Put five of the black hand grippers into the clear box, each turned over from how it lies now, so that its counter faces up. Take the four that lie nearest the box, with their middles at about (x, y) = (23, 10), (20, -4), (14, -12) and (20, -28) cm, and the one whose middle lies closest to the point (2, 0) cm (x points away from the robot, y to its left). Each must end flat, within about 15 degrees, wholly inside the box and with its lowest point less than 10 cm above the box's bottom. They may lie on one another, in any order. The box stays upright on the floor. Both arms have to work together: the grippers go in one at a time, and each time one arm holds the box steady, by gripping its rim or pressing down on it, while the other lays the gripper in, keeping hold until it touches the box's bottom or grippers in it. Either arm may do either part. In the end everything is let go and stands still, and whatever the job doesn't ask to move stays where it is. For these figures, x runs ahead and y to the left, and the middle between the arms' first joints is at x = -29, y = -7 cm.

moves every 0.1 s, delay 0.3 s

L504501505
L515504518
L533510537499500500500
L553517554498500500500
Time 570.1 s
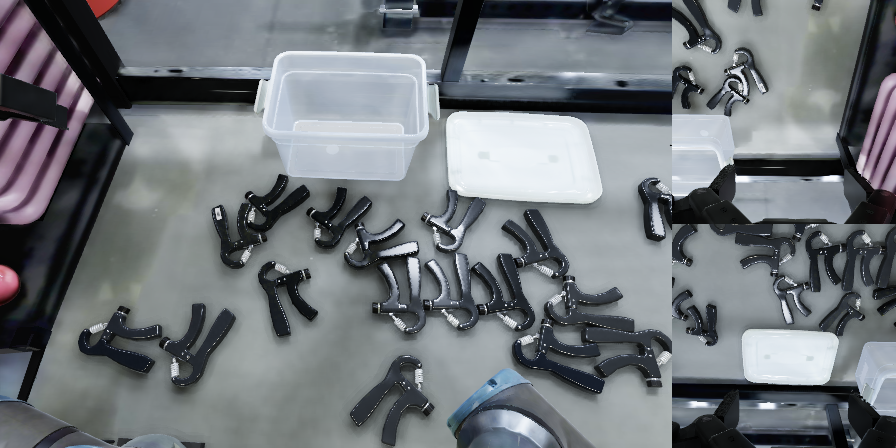C561 R597583327504588547400501506088 L413582336505587548400501508088

L573526565497500500500
L592537570
L610548569498500500500
L625560562
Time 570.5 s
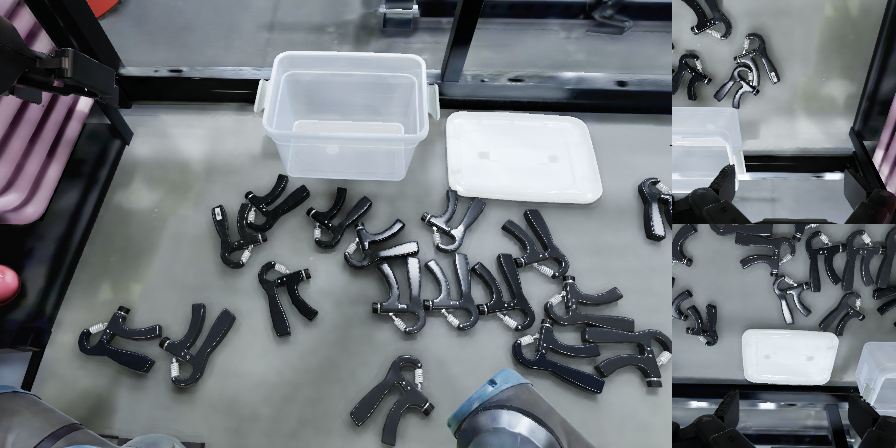C561 R597583327504588547400501506088 L430588353505588546400501508088

L584541536
L588549527499500500500
L599558520
L590554517
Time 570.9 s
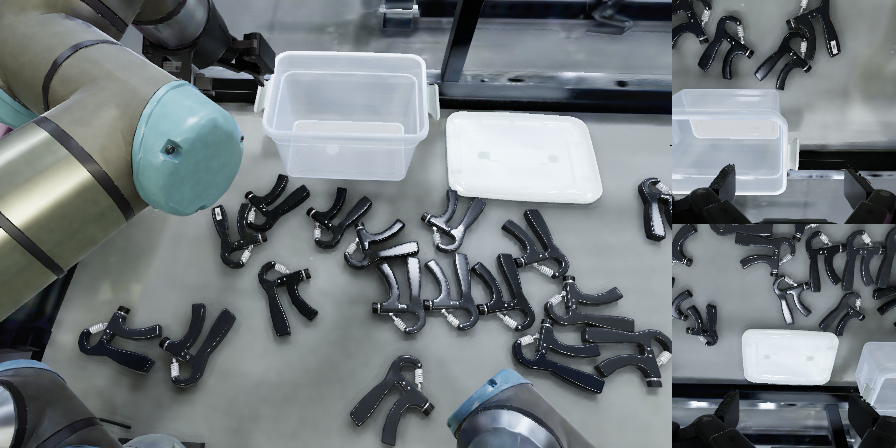C561 R597583327504588547400501506088 L470607374504589545400501508088

L584555506500501501500
L587560498
L612581491
L590571485501500500500
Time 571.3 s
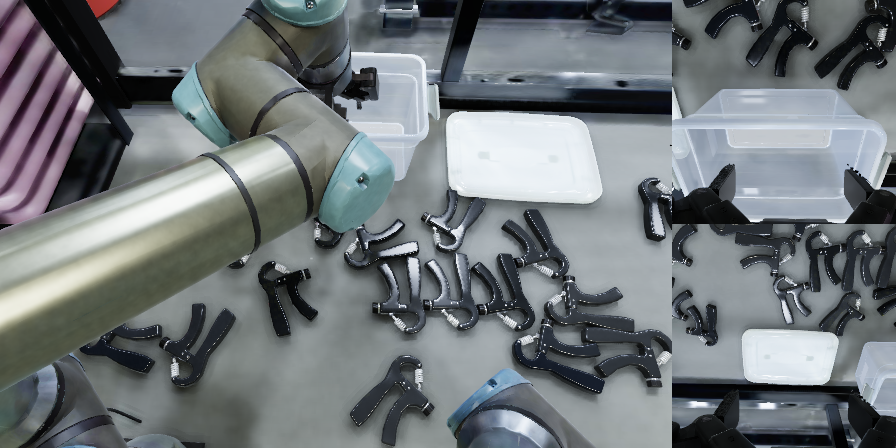C561 R597583327504588547400501506088 L497623379504590544400501508088

L566556485
L541536489502501500500
L519516495
L505504499
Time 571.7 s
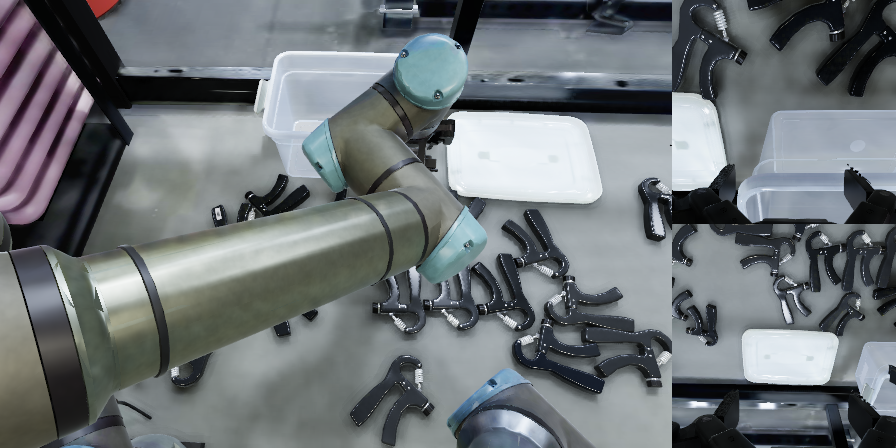C561 R597583327504588547400501506088 L532650375504589545400500509088

hold
hold
hold
hold
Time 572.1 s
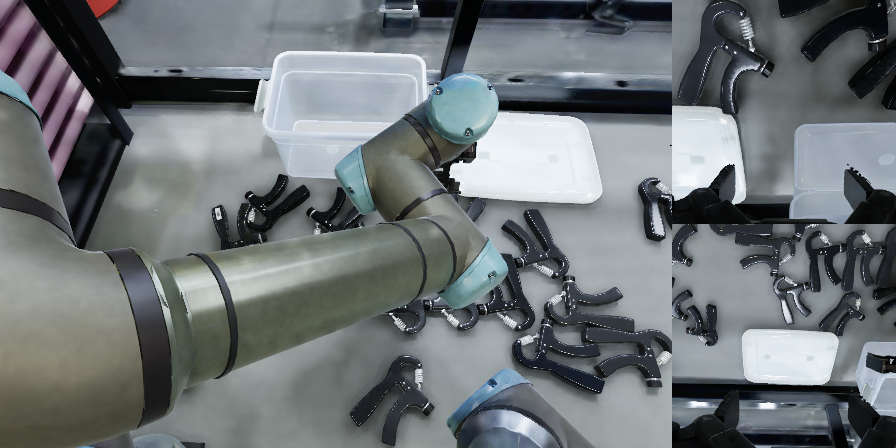C561 R597583327504588547400501506088 L536654374505589546400500510088

hold
L514513499
L543542497
L568570492501500500500
L563568491
L534538493
L510510498
hold
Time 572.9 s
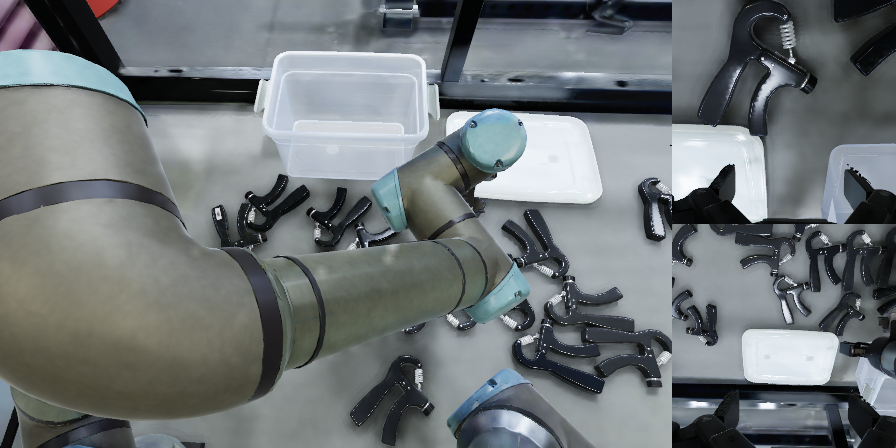C561 R597583327504588547400501506088 L554673371504589546400500510088

hold
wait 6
L501499500500500500460
L501500500500500500460
L501500500500500500460
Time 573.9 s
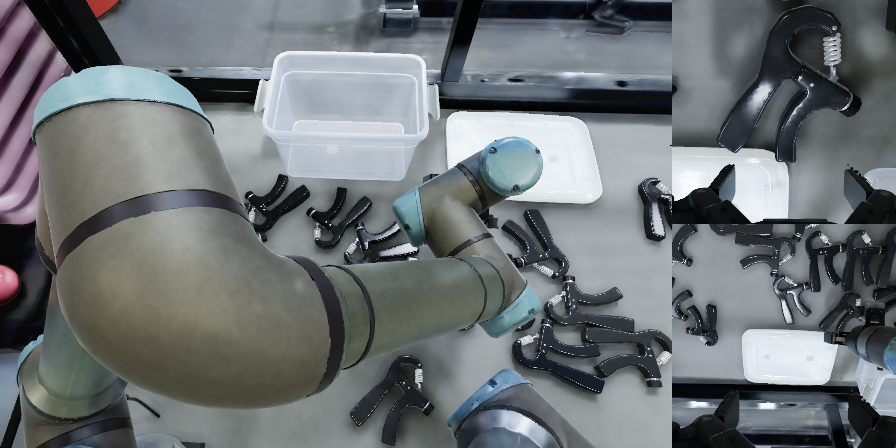C561 R597583327504588547400501506088 L557676371504589546400500510088

L500501500500500500463
L500505501500500500478
L500509501500500500488
L500512501
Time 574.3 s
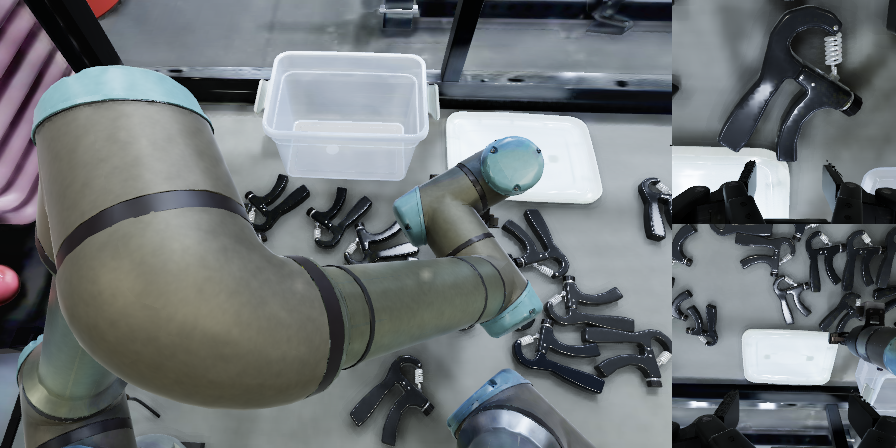C561 R597583327504588547400501506088 L557676371504588546400500510047

L500512501
L500511501
L499510501
L499508502
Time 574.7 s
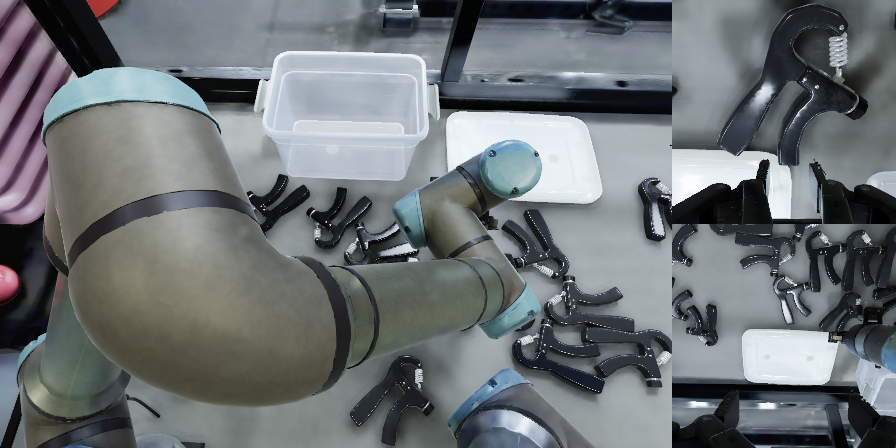C561 R597583327504588547400501506088 L557678371505588547400500510035

L499508502
L499508501
L500507501
L500506501
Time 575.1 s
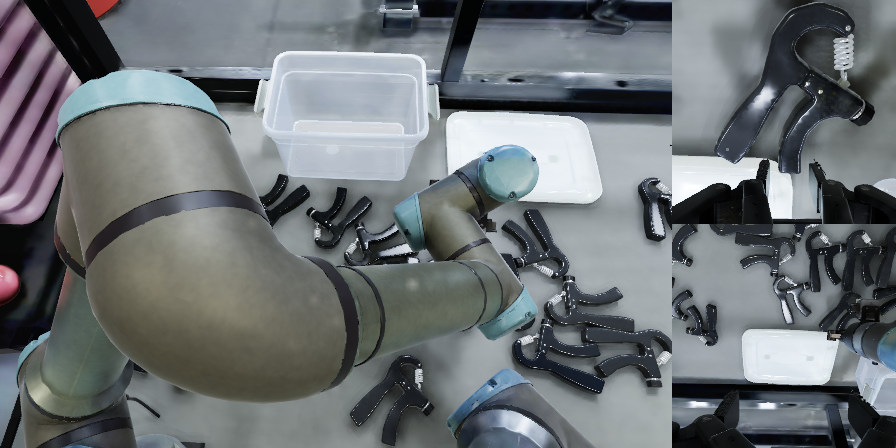C561 R597583327504588547400501506088 L557681372505588547400500510035

L500506501
L500505501
L499505501
L499505501
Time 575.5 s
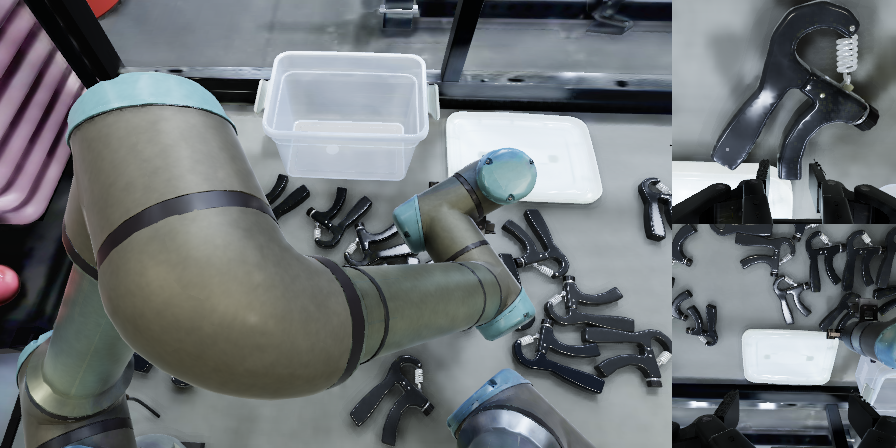C561 R597583327504588547400501506088 L558682372505588547400500510035

L499505501
L499506500
L499506500
L499505500
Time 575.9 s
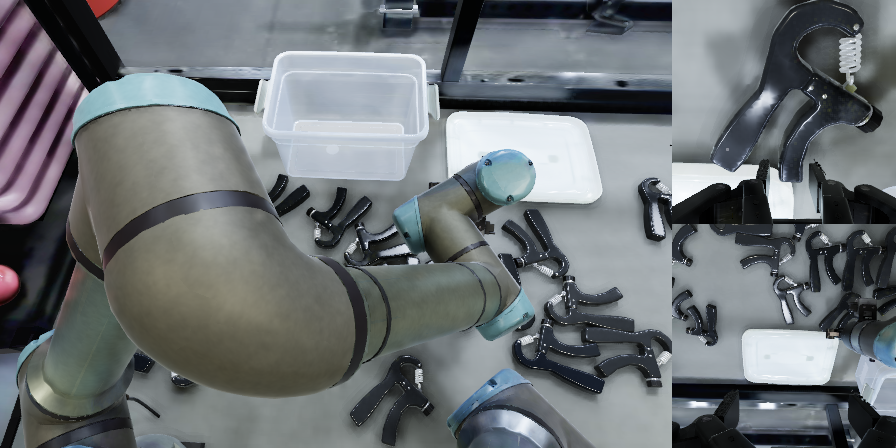C561 R597583327504588547400501506088 L558683372505588547400500510035

L499505500
L499505501
L499506501
L499506501
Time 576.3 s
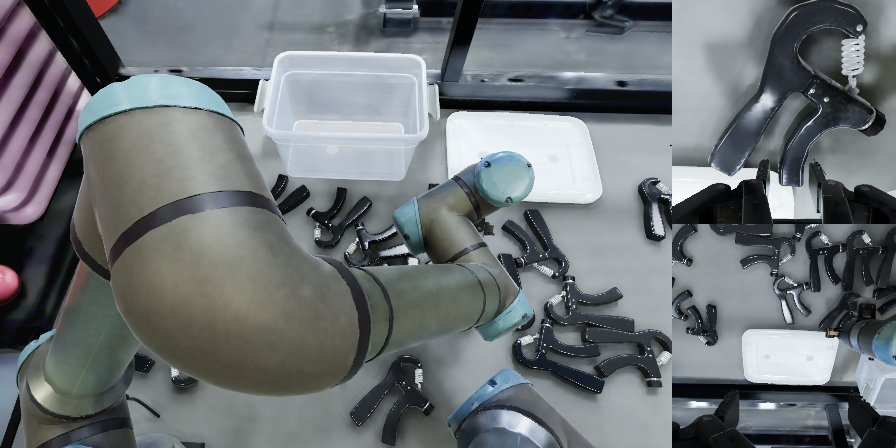C561 R597583327504588547400501506088 L558684372505588547400500510035

L500504501
L499503501
L499502501
L499502500
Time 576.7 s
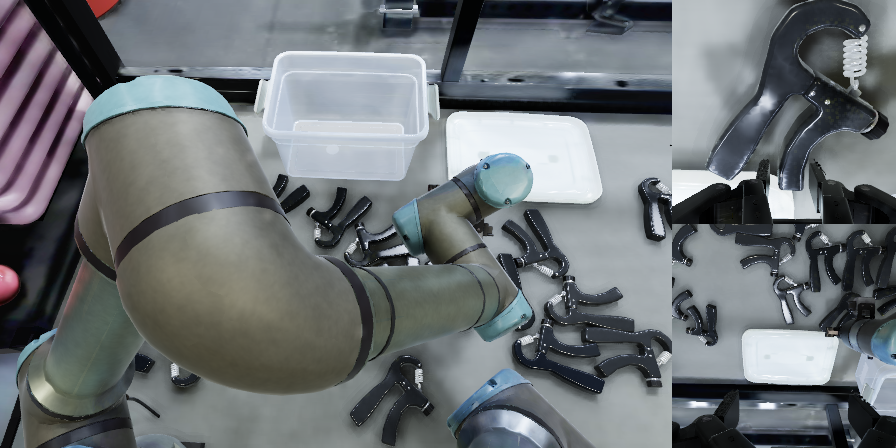C561 R597583327504588547400501506088 L558686372505588547400500510035

L499502500
L499502500
hold
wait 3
L500500500501500500465
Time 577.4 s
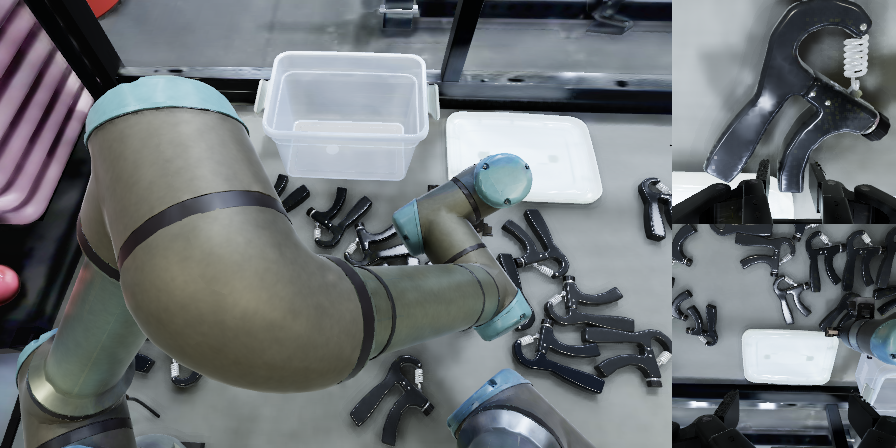C561 R597583327504588547400501506088 L558686372505588546400500510035

L500500500501500500465
L500500500501500500465
L501500499500500500476
L501500499500500500476
L501500500500500500476
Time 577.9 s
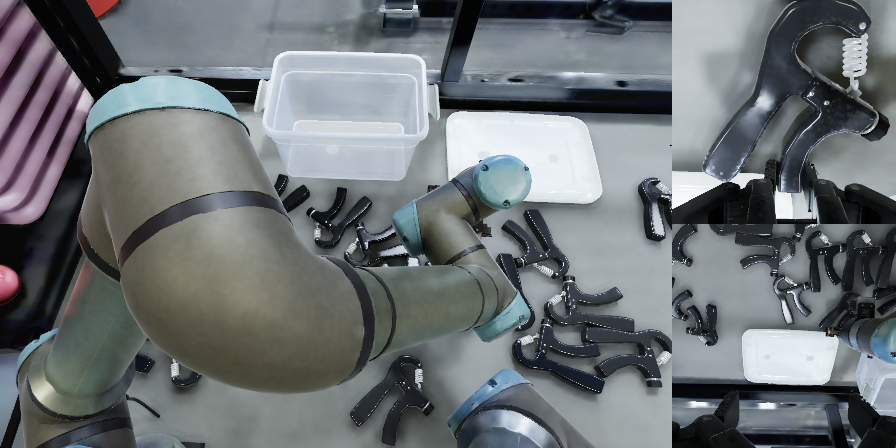C561 R597583327504588547400501506088 L557686373504588547400500510024

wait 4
L500494500
L500488499
L500482499
L501480500
L501480500
L501480500
L501484500
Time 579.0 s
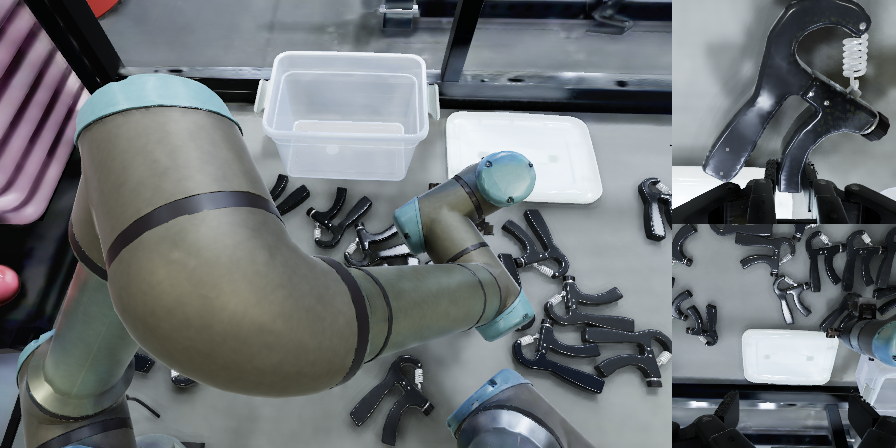C561 R597583327504588547400501506088 L557682372504588547400499510024

L501490501
L500496500
L500496501
L500497500
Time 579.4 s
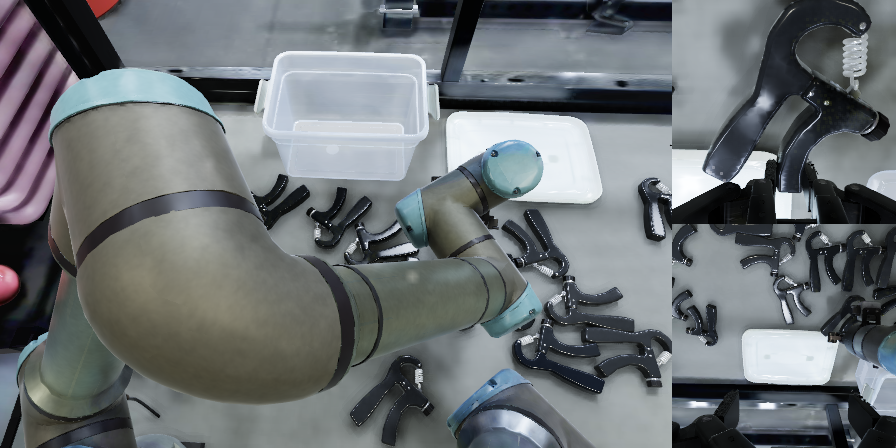C561 R597583327504588547400501506088 L557678372504588547400499510024

L500497501
L500498501
L500498501
hold
hold
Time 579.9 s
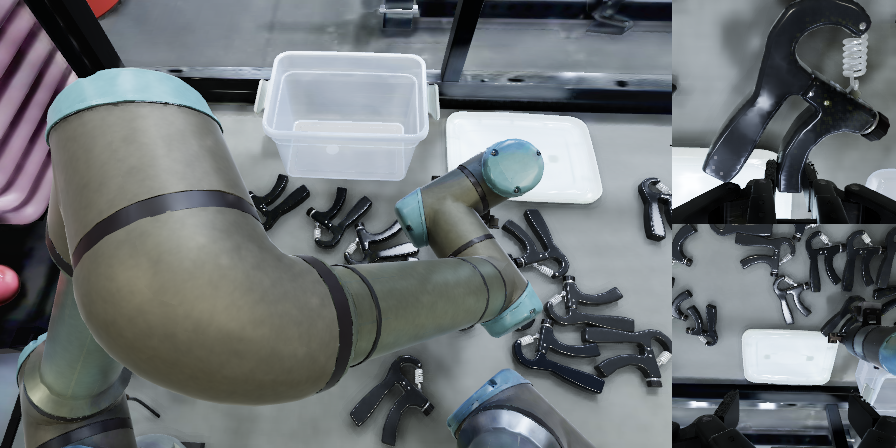C561 R597583327504588547400501506088 L558677372504588547400500510024

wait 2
L499500500499500499490
L498501499498497497490
L495501499495494492490
L492501498492489488490
L489499498490486484490
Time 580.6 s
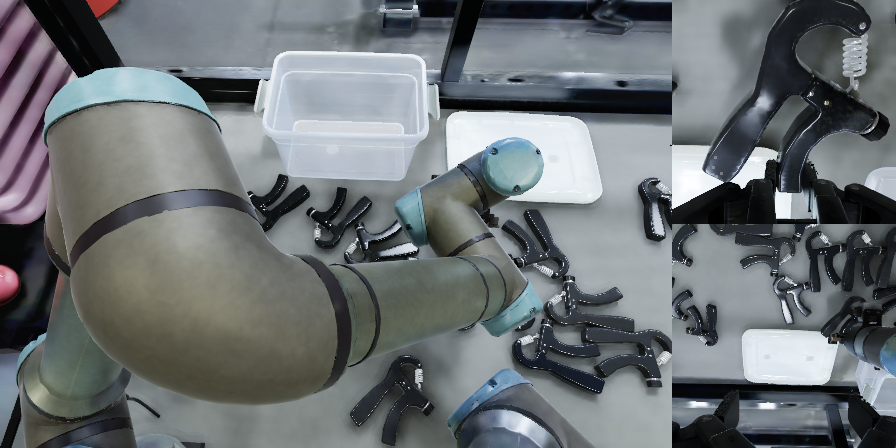C561 R597583327504588547400501506088 L557677372505588546400501509024

L488498497487483481490
L486495496485481478490
L485491495482479476490
L485486492481477474490
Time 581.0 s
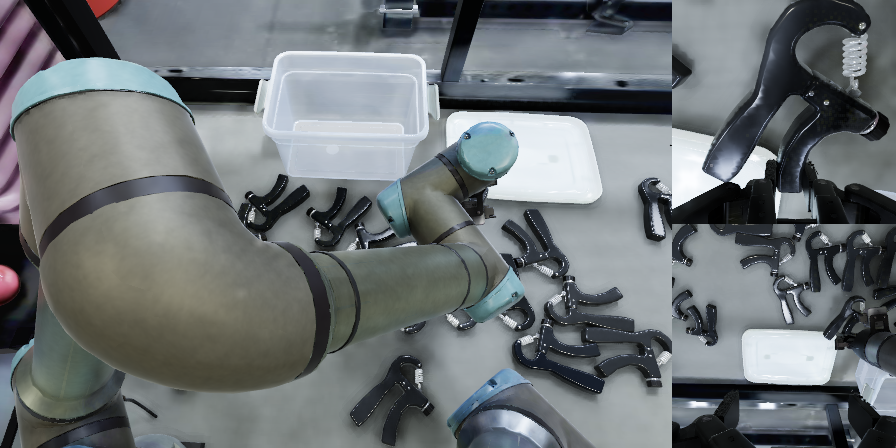C561 R597583327504588547400501506088 L554676371515591538402519492024

L483481491479476473490
L482475489477476472490
L480468488474477472490
L478462485473478472490
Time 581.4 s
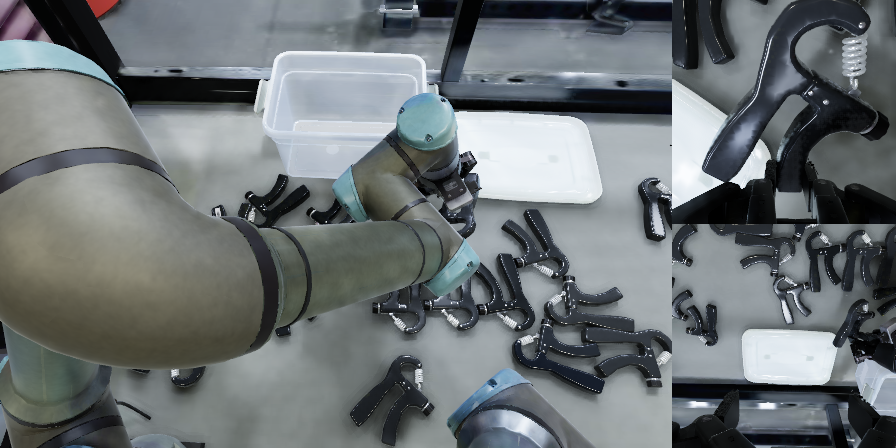C561 R597583327504588547400501506088 L549672369536590523419542459024

L475457483471479472490
L472453480471481473490
L470449478470483474490
L467446474471486476490
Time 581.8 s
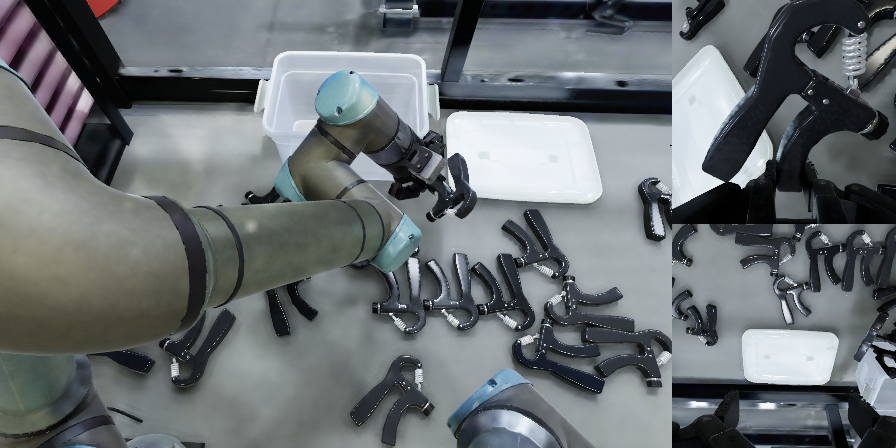C561 R597583327504588547400501506088 L541659364562578508452546425024

L464446472471489477490
L462447469472492479490
L461449468473494481490
L461452466475496483490
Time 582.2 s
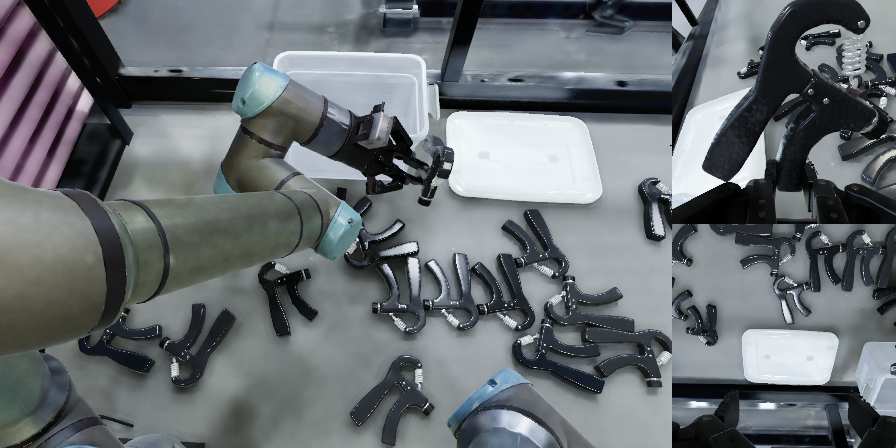C561 R597583327504588547400501506088 L529640356583556497480524405024

L462456466477498485490
L464461467480500487490
L467466469482501490490
L471472472485502492490
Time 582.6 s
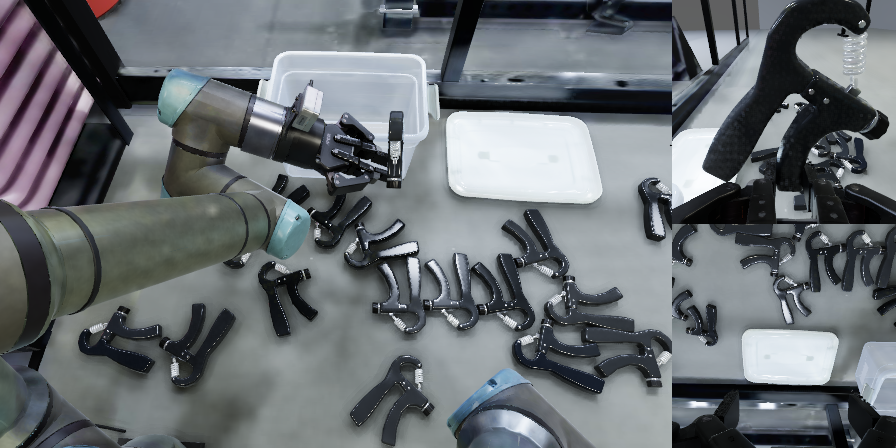C561 R597583327504588547400501506088 L515622344593533488488496401024

L476478476488502494490
L482484482491502495490
L489491489495501497490
L495496495
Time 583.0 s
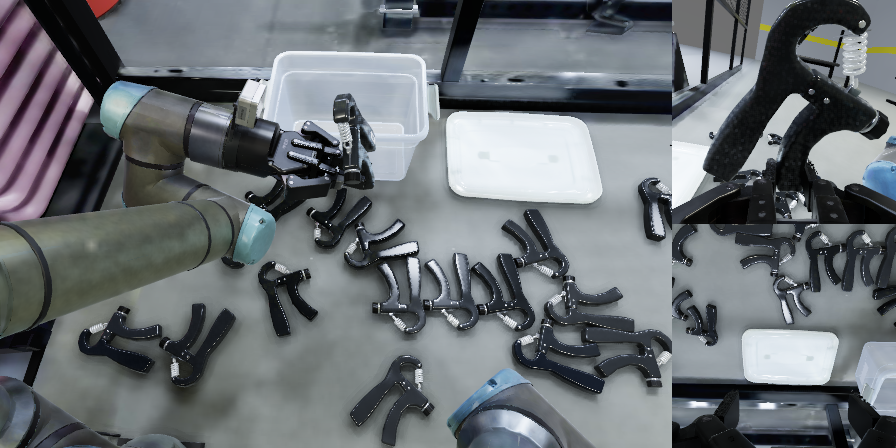C561 R597583327504588547400501506088 L505611334596519480485478404024

L499500498
hold
hold
hold
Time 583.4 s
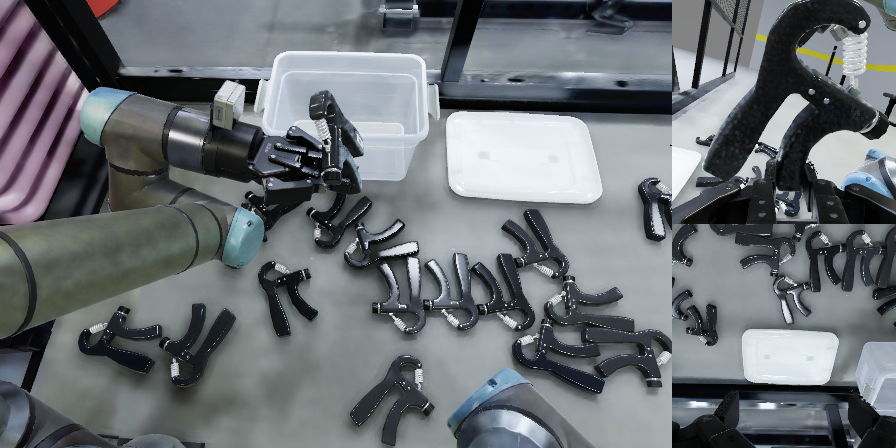C561 R597583327504588547400501506088 L502608331596516479483475405024

R499501501500499500500
R494503503500496501500
R487506506500491501500
R480510509499486503500
R473512511499481503500
R467514512500477504500
R461514513502474504500
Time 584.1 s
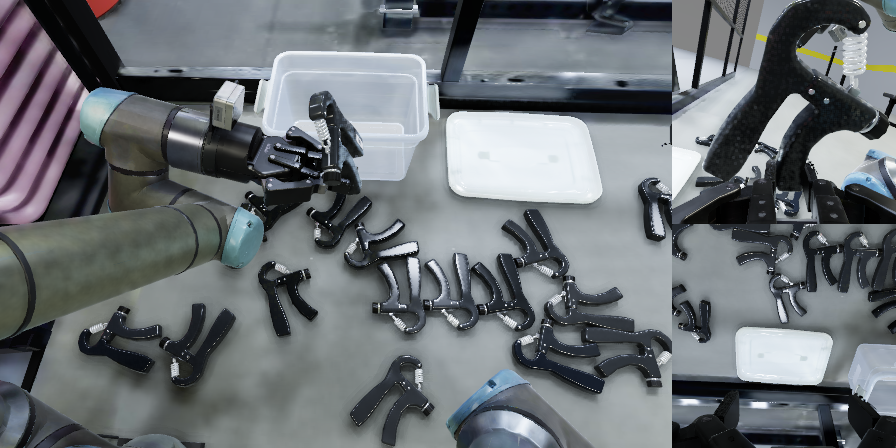C561 R593585328499588547400500497088 L502608331596516479483474405024

R456516513503471506500
R451516513503469507500
R447515511505467507500
R444513510507467508500
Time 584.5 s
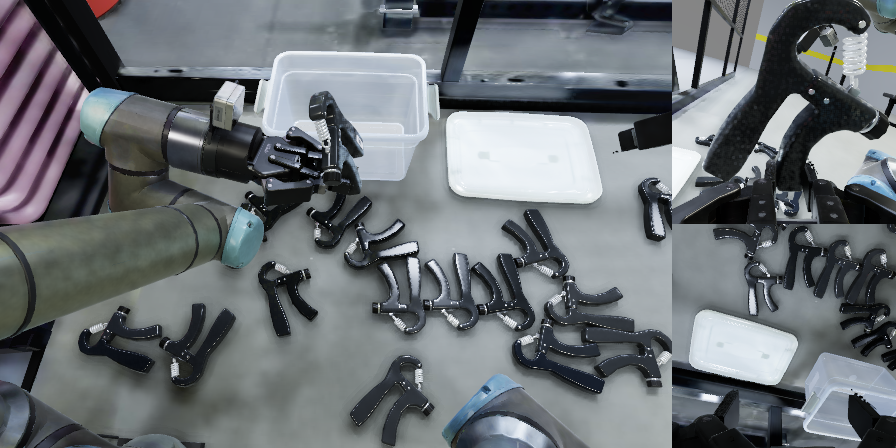C561 R580590333480587545406495466088 L502608331596516479483474405024

R442511508509466509500
R441509506510467510500
R441508503512468510500
R442506502513469511500
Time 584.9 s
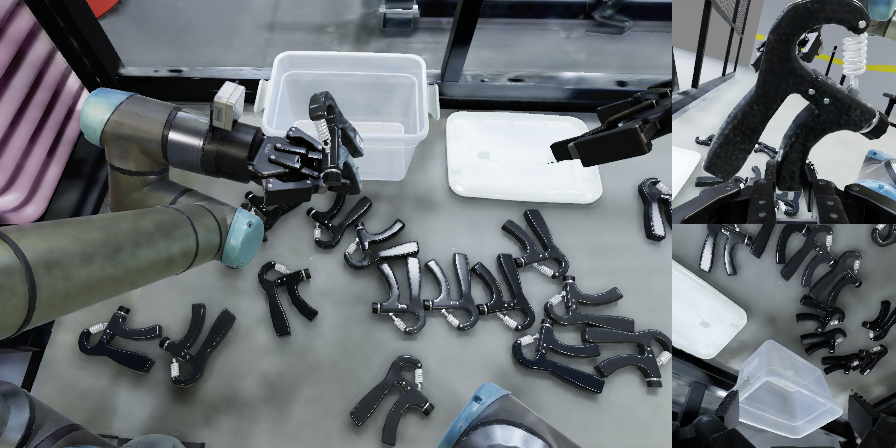C561 R560594337454580538428492431088 L502608331596516479483474405024

R444504500514471512500
R446501499514473513500
R448499498515476513500
R451499498515478513500
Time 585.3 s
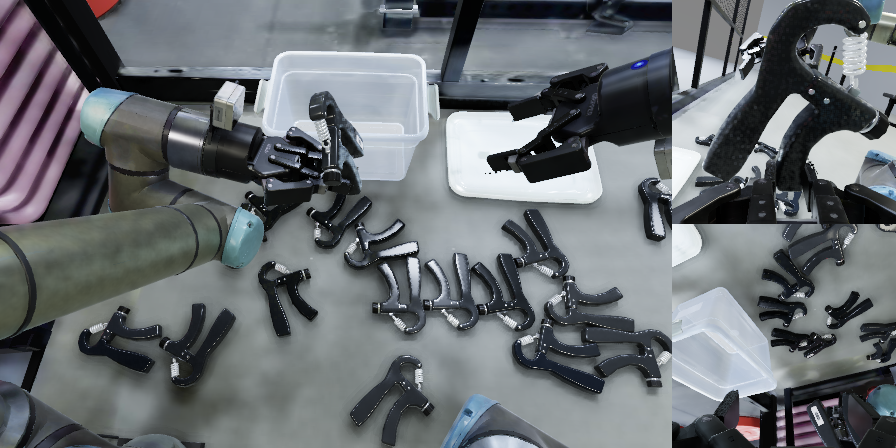C561 R539597338431567527462497408088 L502608331596516479483474405024

R455499497515481512500
R460498497514484512500
R464498497514487511500
R468498498512489510500
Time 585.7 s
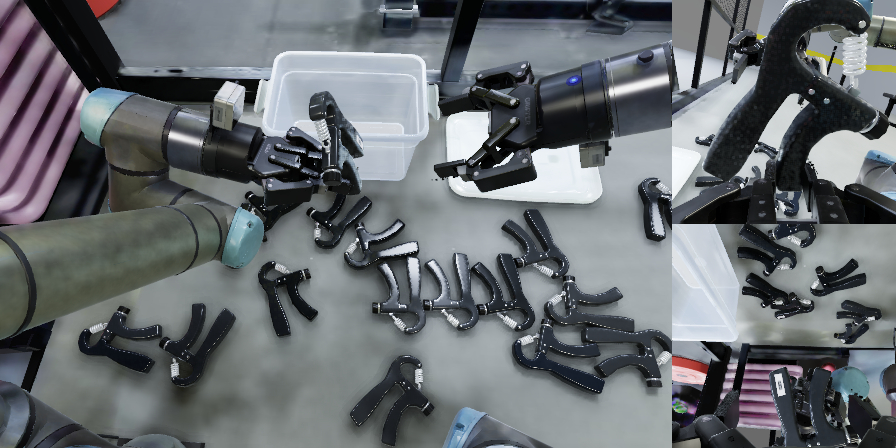C561 R521596337415550516488512401088 L502608331596516479483474405024

R472499498511491509500
R477499499509493508500
R482499499508495506500
R487500499505497504500
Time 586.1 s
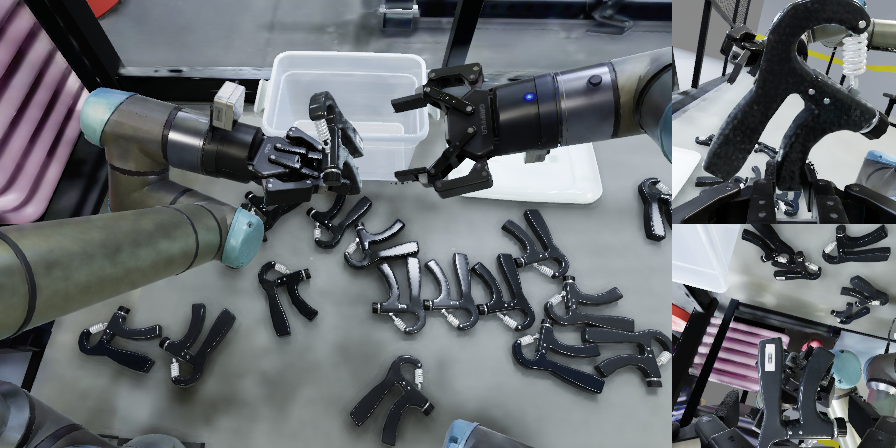C561 R509595336408537510501527404088 L502608331596516479483474405024

R492500499503498503500
R497500500
hold
hold
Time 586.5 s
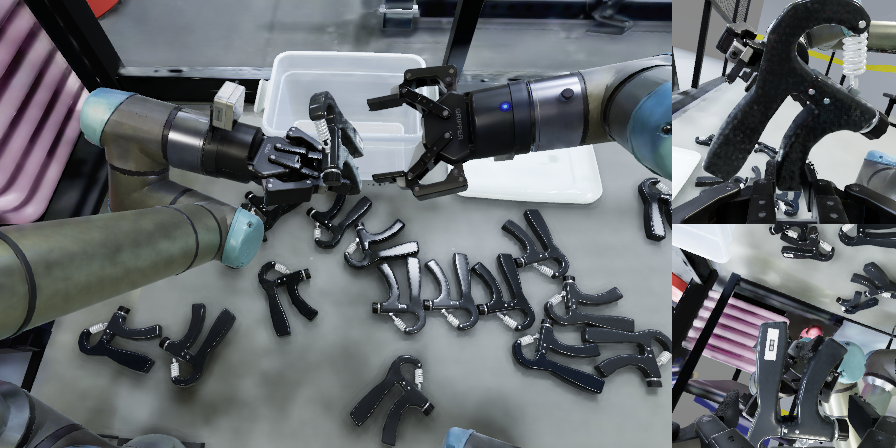C561 R504595336405531508503535406088 L502608331596516479483474405024

hold
hold
R496498500500500499486 L503498500
R493495500500500498486 L507496500
R491493500500499498487 L509494500
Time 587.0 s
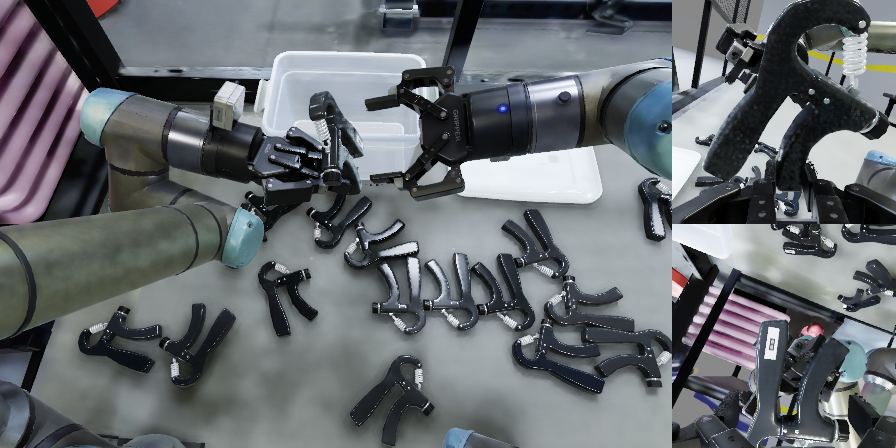C561 R504595336405530508503535406088 L502608331596516479483474405024

R492494500501499498500 L508494500
R493495501 L506495500
R495497500 L505496500
R496498500 L504496500
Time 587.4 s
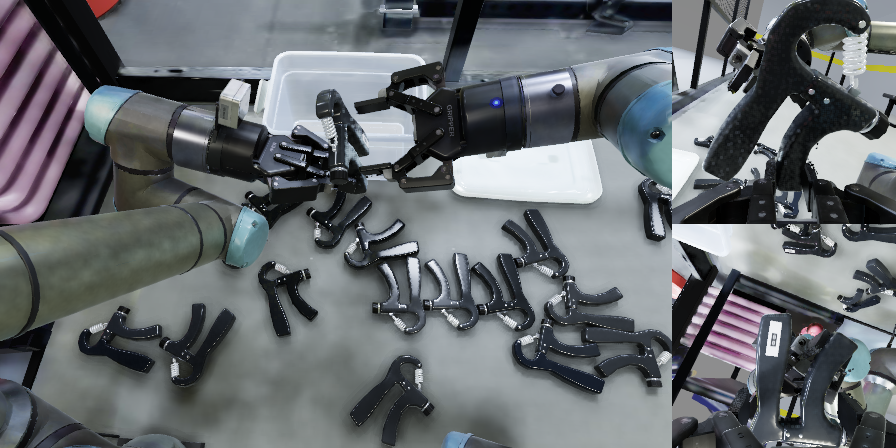C561 R501593336405532507505535406074 L504607331596516479483474405024

R498498500 L503497500
L501498500
L500498500
hold
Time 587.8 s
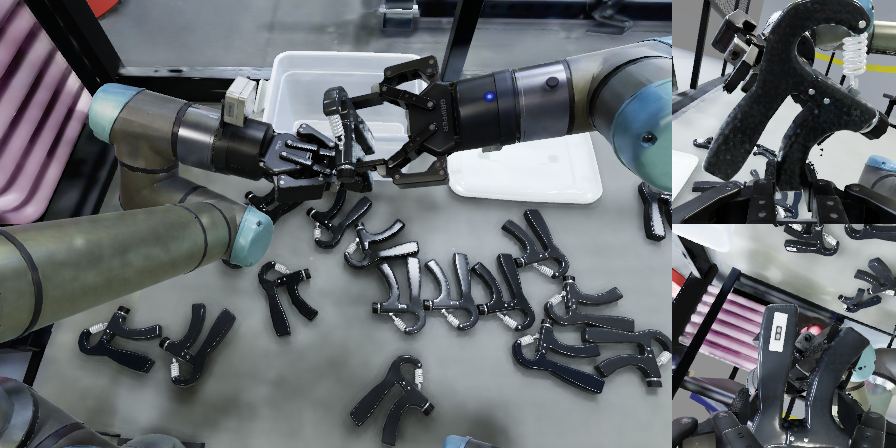C561 R500592337406532507505536407074 L506606331596516479483474405024

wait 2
R500500499500500499460
R499499499500501499460
R499499499500501499460
R499500500500500500460
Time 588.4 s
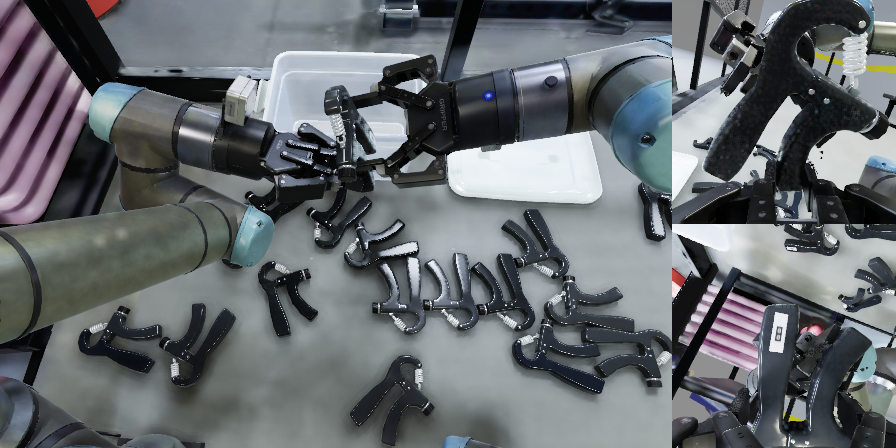C561 R500592337406532507505535407072 L506606330596516479483474405024

R500500500500500500460
R500500500500500500460
hold
L500500501500500500514
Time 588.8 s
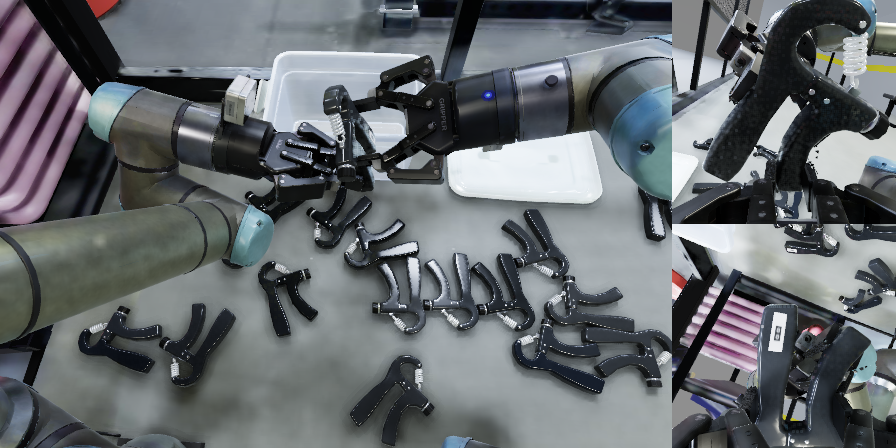C561 R500592336406533508505536407061 L506606331596516479483474405024

L500500501500500500511
R506497500 L495497501500500500511
R511494499 L490494501499500500507
R515491499 L486491500
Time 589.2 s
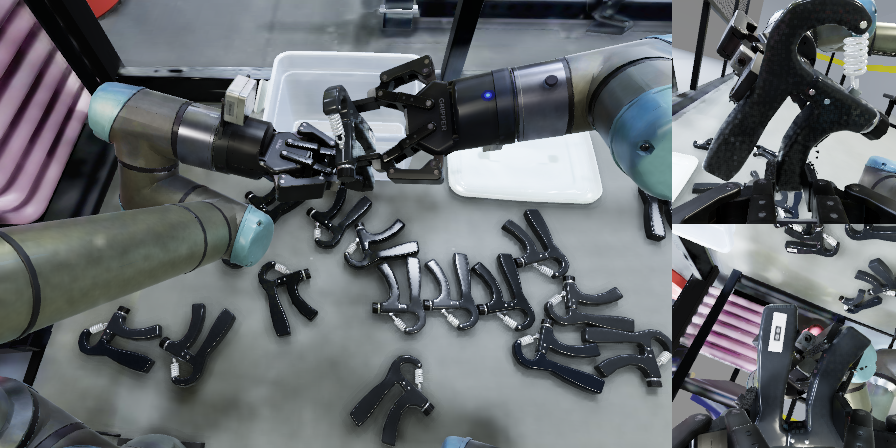C561 R500592336406533508505536407061 L506606331596516479483475405028

R514491499 L485491500
R514491499 L486491500
R509494500 L491494500
R504497500 L496497500
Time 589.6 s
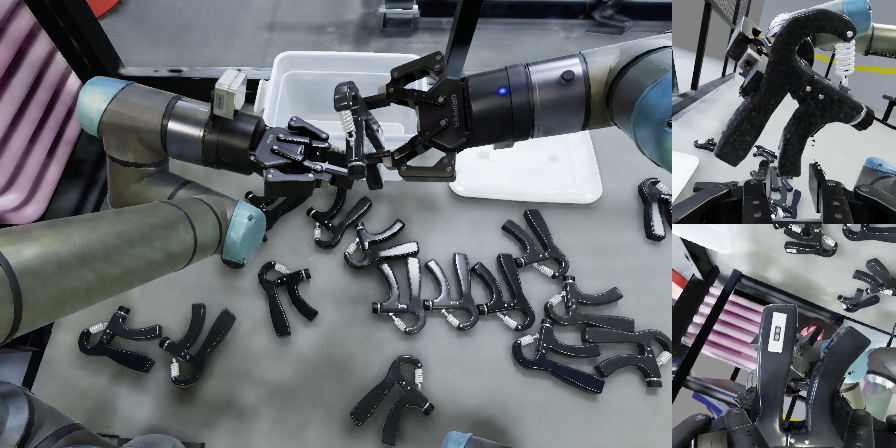C561 R504589336406533508505535407061 L502603331596516479483474405035

hold
hold
hold
hold
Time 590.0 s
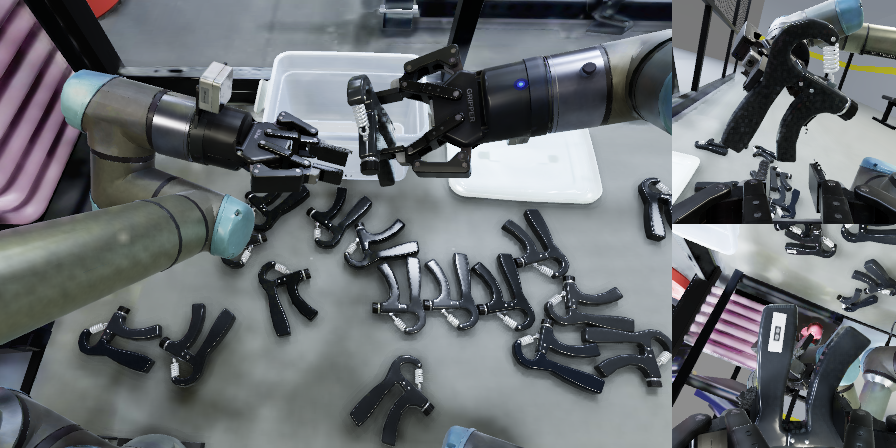C561 R506588336406533508505535407061 L500602331596516479484474405035

R500501501499499499490
R501504504497497497490
R501509509494495493490
R503515515491494489490
R504521521489493484490
R507527529487493480490
